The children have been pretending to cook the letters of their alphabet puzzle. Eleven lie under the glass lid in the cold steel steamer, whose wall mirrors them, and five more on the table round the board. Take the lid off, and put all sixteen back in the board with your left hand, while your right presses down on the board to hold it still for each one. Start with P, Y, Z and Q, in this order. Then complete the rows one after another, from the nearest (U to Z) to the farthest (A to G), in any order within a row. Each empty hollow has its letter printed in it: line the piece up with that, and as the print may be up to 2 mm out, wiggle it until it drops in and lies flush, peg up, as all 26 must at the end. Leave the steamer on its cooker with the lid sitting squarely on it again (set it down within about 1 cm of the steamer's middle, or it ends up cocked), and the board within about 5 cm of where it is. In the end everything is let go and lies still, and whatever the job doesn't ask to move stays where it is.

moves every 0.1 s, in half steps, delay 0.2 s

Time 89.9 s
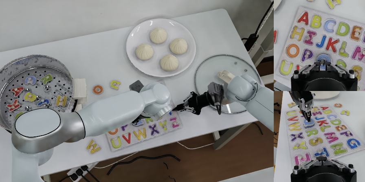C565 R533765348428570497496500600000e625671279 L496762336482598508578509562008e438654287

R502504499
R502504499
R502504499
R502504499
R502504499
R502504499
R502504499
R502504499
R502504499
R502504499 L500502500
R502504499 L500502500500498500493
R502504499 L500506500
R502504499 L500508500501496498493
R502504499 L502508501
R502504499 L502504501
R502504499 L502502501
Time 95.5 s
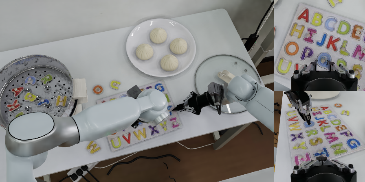C565 R533765348428570497496500600000e625671279 L497764335486598513577503564025e434655285

R502504499 L438476605515546506500
R502504499 L421494615518548509500
R502504499 L421492613519550507500
R502504499 L425492608515544504500
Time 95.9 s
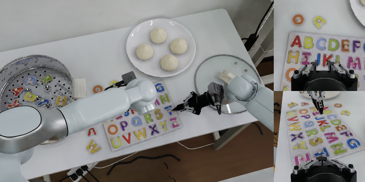C565 R533765348428570497496500600000e625671279 L489756350489596524592501539025e429646286

R502504499 L424494604514536504500
R502504499 L446508576512522503500
R502504499 L460522549507510504500e514492508
R502504499 L482524520e520492512
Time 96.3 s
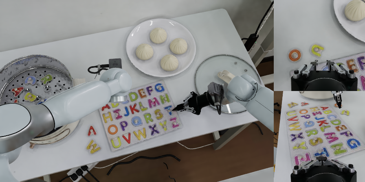C565 R533765348428570497496500600000e625671279 L477756370497593537600500509025e425642285

R502504499 L491514512
R502504499 L494500513
R502504499 L497496510
R502504499 L498496506
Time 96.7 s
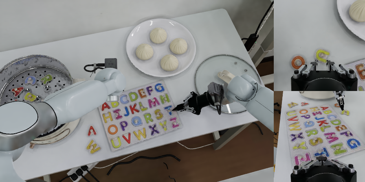C565 R533765348428570497496500600000e625671279 L473761373497592538600501505025e427642286

R502504499 L500496506
R502504499 L500496506
R502504499 L499496504
R502504499 L499496504
R502504499 L499496504
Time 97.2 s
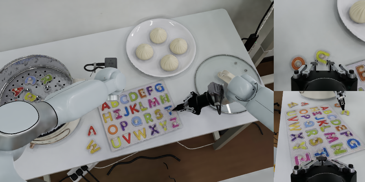C565 R533765348428570497496500600000e625671279 L473761374497592538600501505025e427642286

R502504499
R502504499
R502504499
R502504499
R502504499
R502504499
R502504499
R502504499 L499504504
R502504499 L499506510
R502504499 L500512516
R502504499 L500518516
R502504499 L499520512
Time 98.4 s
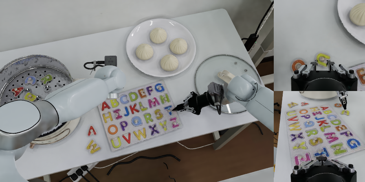C565 R533765348428570497496500600000e625671279 L473760376497592539600501505025e429642287

R502504499 L498520508e519500507
R502504499 L498518501e517498507
R502504499 L495512503
R502504499 L495508505
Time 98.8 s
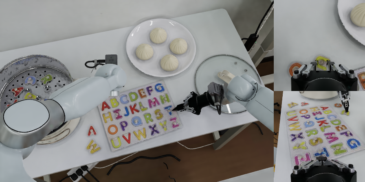C565 R533765348428570497496500600000e625671279 L473764378497592538600501505025e432644288

R502504499 L499508502
R502504499 L501510496499500498475
R502504499 L502508494499500498475
R502504499 L499506496498500499485
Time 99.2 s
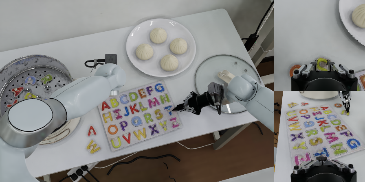C565 R533765348428570497496500600000e625671279 L473764380497592539600501505020e434644288

R502504499 L497506495498500499493
R502504499 L499506496500500500493
R502504499 L502506494500500500493
R502504499 L500492494
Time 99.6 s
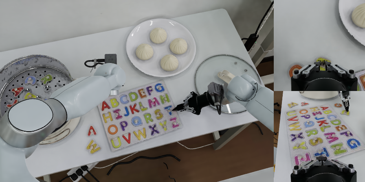C565 R533765348428570497496500600000e625671279 L473764380497592539600501505008e434644288

R502504499 L499478496
R502504499 L496448478500496500493
R502504499 L491424466502492501493
R502504499 L483442427501488498493
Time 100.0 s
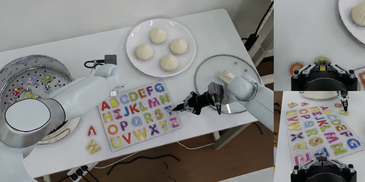C565 R533765348428570497496500600000e625671279 L473764378497592538600501505008e433643288

R502504499 L480470393501484498493
R502504499 L474490368498482499493e428468461
R502504499 L478488369499482498493e436470462
R502504499 L463490376500480500493
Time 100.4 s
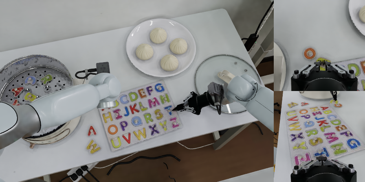C565 R533765348428570497496500600000e625671279 L466754362492592538598501518008e418634282

R502504499 L455494378500478500493
R502504499 L448498378498478499493
R502504499 L441500384500478500493
R502504499 L433502390500480500493
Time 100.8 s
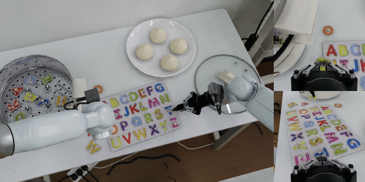C565 R533765348428570497496500600000e625671279 L458753337486592536594501534008e405631273

R502504499 L431504390498480499493
R502504499 L434514399500482500493e457488447
R502504499 L442526409500486500493e467492456
R502504499 L465542445500492500493
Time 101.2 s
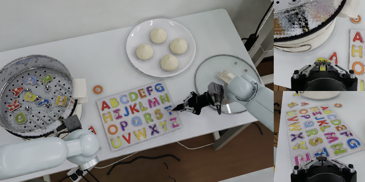C565 R533765348428570497496500600000e625671279 L443755315481592533588501548008e394630261

R502504499 L485552479500494500493
R502504499 L499542498
R502504499 L498526501e516502523
R502504499 L498508506502500501518e513492520
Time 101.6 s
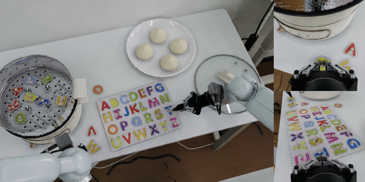C565 R533765348428570497496500600000e625671279 L438762305480592532585500553008e391632257

R502504499 L499504504500502500518
R502504499 L499502504500500500514
R502504499
R502504499
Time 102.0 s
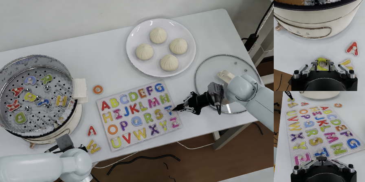C565 R533765348428570497496500600000e625671279 L437765305479592532585501553023e393632260

R502504499
R502504499
R502504499 L499484502
R502504499 L498472499
R502504499 L498474499498522499500
R502504499 L496484499495544496500
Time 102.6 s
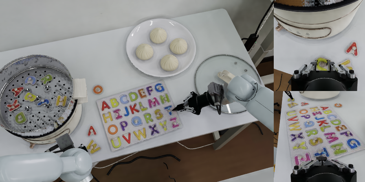C565 R533765348428570497496500600000e625671279 L437764305479592532585501553025e393631259

R502504499 L489490495492554498500
R502504499 L486492496494558500500e489446480
R502504499 L490494497492560500500
R502504499 L487496494491560502500
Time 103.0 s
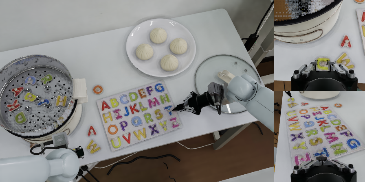C565 R533765348428570497496500600000e625671279 L438761305492594533597500523025e390623256

R502504499 L483494502493558502500
R502504499 L484498498491558502500
R502504499 L484498500493560504500
R502504499 L484498500494560507500
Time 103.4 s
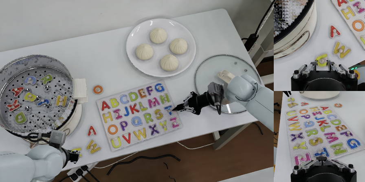C565 R533765348428570497496500600000e625671279 L438761303507596527598499479025e390614255

R502504499 L485498500494556507500
R502504499 L485498500494550507500e516480517
R502504499 L485498500496534505500e510488509
R502504499 L489498501499520504500
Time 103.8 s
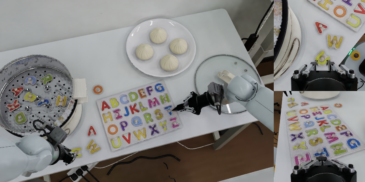C565 R533765348428570497496500600000e625671279 L437761302514597518580500440025e394608259

R502504499 L494498500499510502500
R502504499 L497498503
R502504499 L497498503
R502504499
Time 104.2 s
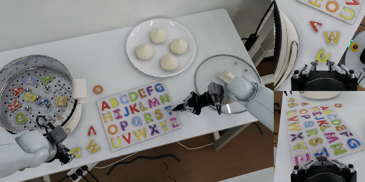C565 R533765348428570497496500600000e625671279 L435761301514598514571500430025e396607260

R502504499
R502504499
R502504499
R502504499
R502504499
R502504499
R502504499
R502504499
R502504499
R502504499 L504502501
R502506499 L510506503
R502506499 L515510506
R502506499 L517514505
R502506499 L514516504
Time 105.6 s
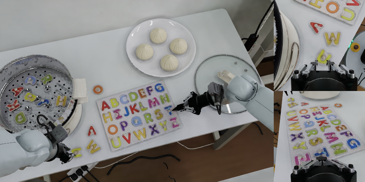C565 R533765348428569497496500600000e625671279 L436761302514598515571501429025e396607261

R502506499 L510516503
R502506499 L506514502
R502506499 L504512501
R502506499 L504510501
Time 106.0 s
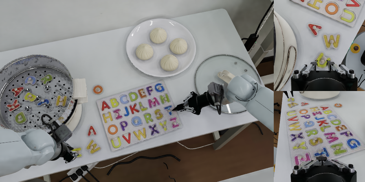C565 R533765348428569497496500600000e625671279 L438764303514598515571501429025e397610263

R502506499 L502508501
R502506499 L502506501500500500476
R502506499 L502504499500500500476
R502506499 L502502499500500500485
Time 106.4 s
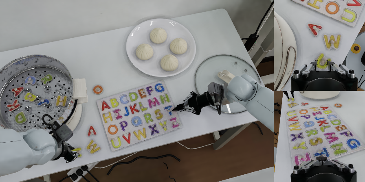C565 R533765348428569497496500600000e625671279 L438765304514598515571501429020e398611264

R502506499 L502502499500500500493
R502506499 L502502499500500500493
R502506499 L502502499500500500493
R502506499 L502488499
R502506499 L502474499
R502506499 L508452502500480500493
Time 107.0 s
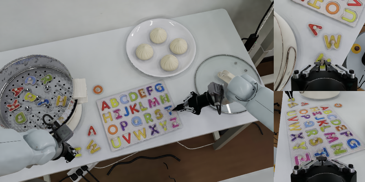C565 R533765348428569497496500600000e625671279 L438765304514598515571501429008e398610264

R502506499 L511440505500462500493
R502506499 L537454510502452501493
R502506499 L553474517501444502493
R502506499 L562492509499444502493
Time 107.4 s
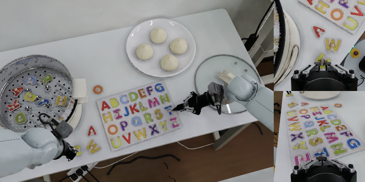C565 R533765348428569497496500600000e625671279 L439758304511598516580501440008e396607261

R502506499 L560498508500446500493
R502506499 L556500507500444500493e515544529
R502506499 L554500508499444502493
R502506499 L556500509498444501493
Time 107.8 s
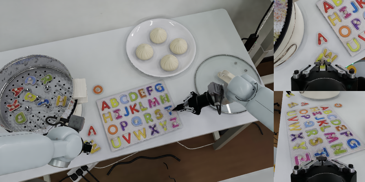C565 R533765348428569497496500600000e625671279 L449755307501598519598504479008e398611264

R502506499 L551500512498444499493
R502506499 L548500515500442500493e519568522
R502506499 L548500513499442502493e518580517
R502506499 L557502511498442499493
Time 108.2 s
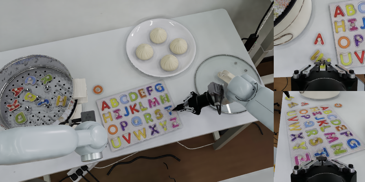C565 R533765348428569497496500600000e625671279 L459754309490598516596506526008e404622272

R502506499 L558500514498442499493
R502506499 L557504518498444501493e538580519
R502506499 L559510518498444499493e540590513
R502506499 L547530511497454497493
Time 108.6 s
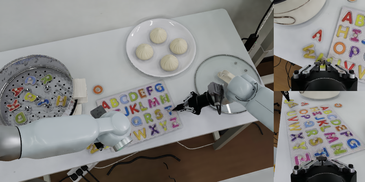C565 R533765348428569497496500600000e625671279 L468755311484598510580507560008e409633276

R502506499 L527540507498468499493
R502506499 L507536504500484500493e512550493
R502506499 L502526501e501542488
R502506499 L501514498
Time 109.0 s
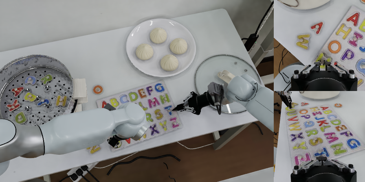C565 R533765348428569497496500600000e625671279 L477760314481598503556508582008e416648278

R502506499 L498504501
R502506499 L497500503
R502506499 L497500503
R502506499
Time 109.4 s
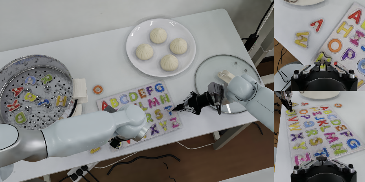C565 R533765348428569497496500600000e625671279 L477762314482598503555508583008e416653277

R502506499
R502506499
R502506499
R502506499
R502506499
R502506499
R502506499
R502506499
R502506499
R502506499 L500502500499502498493
R502506499
R502506499 L500504500
R502506499 L503504497
R502506499 L502504499
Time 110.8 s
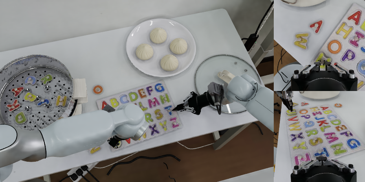C565 R533765348428569497496500600000e625671279 L477763314482598502556508582008e416653277

R502506499 L502504499
R502506499 L502504499
R502506499 L502504499
R502506499 L502504499
R502506499 L502504501
R502506499 L501504502
R502506499 L504504501
R502506499 L506504502
R502506499 L502506501502500499493
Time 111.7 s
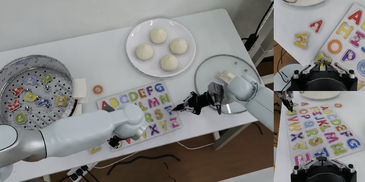C565 R533765348428569497496500600000e625671279 L477763314482598502556508583008e416653277

R502506499 L498506499504500499493
R503506497 L498502499504500499493
R503506497 L502502499506500500493
R502506499 L500502500507500498493
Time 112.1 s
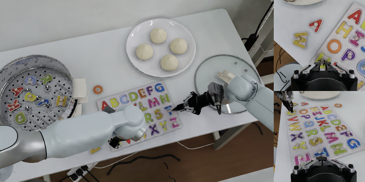C565 R533765348428569497496500600000e625671279 L477764314483598504556507583008e416653276

R502506499 L498502499507502498493
R503506497
R503506497
R502506499
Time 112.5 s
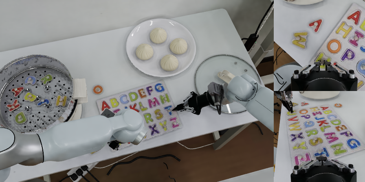C565 R533765348428569497496500600000e625671279 L477764314484598508556503583008e414654275

R502506499
R503506497
R503506497
R502506499
R502506499
R503506497
R503506497
R502506499
R502506499
R503506497
R503506497 L500500500500500500518
R502506499 L500500500500500500518
R502506499 L500500500500500500514
R503506497
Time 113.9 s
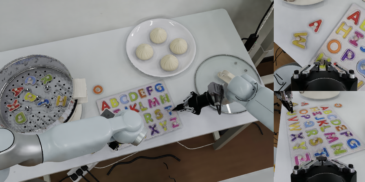C565 R533765348428569497496500600000e625671279 L477764314484598508556502583016e414654275

R503506497
R502506499
R502506499
R503506497 L501486498
R503506497 L501472498
R502506499 L473452513500498500500
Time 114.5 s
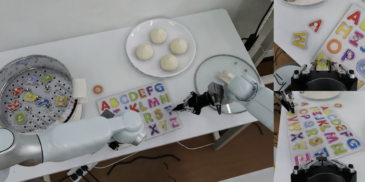C565 R533765348428569497496500600000e625671279 L477764314484598508556502583025e414653275

R502506499 L448440529502496501500
R503506497 L413460547506492502500
R503506497 L399484551506492502500
R502506499 L415512539503492503500
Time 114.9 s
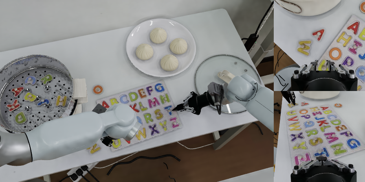C565 R533765348428569497496500600000e625671279 L470756317484598509555502584025e409649273

R502506499 L444526530502494501500
R503506497 L478528513
R503506497 L487524501
R502506499 L500512500
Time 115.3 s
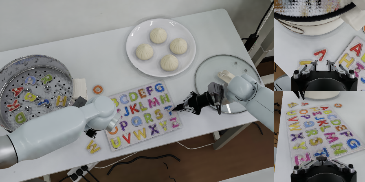C565 R533765348428569497496500600000e625671279 L457757324483598510552500585025e403647268

R502506499 L502504501
R503506497
R503506497
R502506499
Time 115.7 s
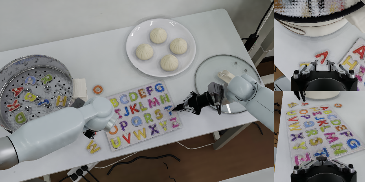C565 R533765348428569497496500600000e625671279 L455761324483598510551501586025e403648268

R502506499
R503506497
R503506497
R502506499
R502506499
R503506497
R503506497
R502506499
R502506499 L495504503
R503506497 L491506504
R503506497 L486510506
R502506499 L482514505
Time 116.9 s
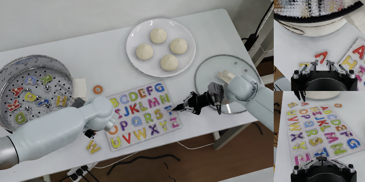C565 R533765348428569497496500600000e625671279 L455761325483598510551500586025e403648268

R502506499 L482516503
R503506497 L487516503
R503506497 L491514502
R502506499 L494514500
